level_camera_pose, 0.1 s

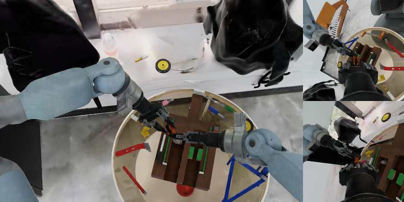R 74 989 304, -83 50 24, 54 82 19, 24. L 62 990 329, 63 71 -31, -77 57 -27, 37. Camera 1232, 0 92 40, 100 0 0
R518747326417550524554582519024 L515747332563571469423557473037

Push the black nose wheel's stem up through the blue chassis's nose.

R518747326417550524555582519000 L516748332563571469423558473000
